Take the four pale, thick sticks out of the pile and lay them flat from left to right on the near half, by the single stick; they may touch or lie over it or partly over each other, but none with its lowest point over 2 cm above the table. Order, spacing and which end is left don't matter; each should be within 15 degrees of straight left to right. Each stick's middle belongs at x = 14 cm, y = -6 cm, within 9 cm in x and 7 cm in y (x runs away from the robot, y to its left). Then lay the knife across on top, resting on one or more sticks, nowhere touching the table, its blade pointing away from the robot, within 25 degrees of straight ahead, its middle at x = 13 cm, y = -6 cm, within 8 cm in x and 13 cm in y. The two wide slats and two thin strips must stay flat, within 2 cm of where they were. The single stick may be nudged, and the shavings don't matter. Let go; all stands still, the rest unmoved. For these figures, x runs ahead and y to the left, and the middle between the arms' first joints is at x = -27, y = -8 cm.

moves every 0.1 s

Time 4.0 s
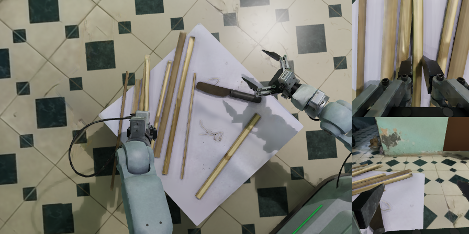C588 R551817304423528557559500580102e683807209 L471850260501594534600500497014e493730160

L496501498500500501488
L499498498500500500488
L499494498
L499478499
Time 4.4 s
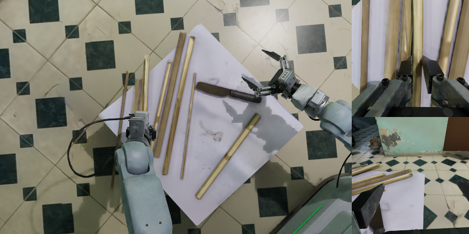C588 R551817304423528557559500580102e683807209 L470848259501594534600500497013e493728161

L500463499e500468496
L500472502e501475499
L499490500
L502502497
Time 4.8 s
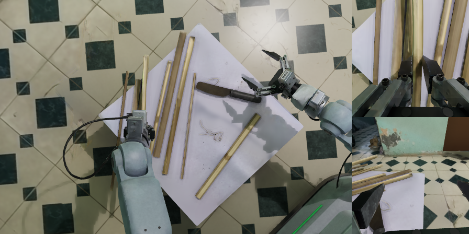C588 R551817304423528557559500580102e683807209 L470839259501594534600500498013e493721159

L502502499
L501501499
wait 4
L504500498
L508500496500502500490
L520499490500506500490
